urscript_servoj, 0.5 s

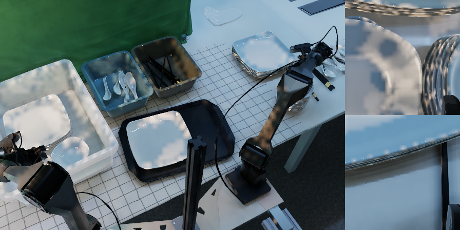R joints -63 141 -124 21 62 -58, 311 -766 50, 37 -12 -92, -23 -97 3, 20. L joints 36 90 -56 -46 63 57, 321 359 135, 44 -46 -78, -7 -88 47, 20. Camera -410 213 1142, 55 -27 -79, -44 -90 0
servoj([-1.1075, 2.4688, -2.1585, 0.3725, 1.0873, -1.0055]) # right
rq_move(203) # right
servoj([0.6318, 1.5766, -0.9760, -0.8074, 1.0995, 1.0010]) # left
rq_move(204) # left

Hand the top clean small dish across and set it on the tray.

servoj([-1.1038, 2.4708, -2.1546, 0.3820, 1.0839, -1.0084]) # right
rq_move(206) # right
servoj([0.6554, 1.6361, -0.9726, -0.8724, 1.1372, 1.1012]) # left
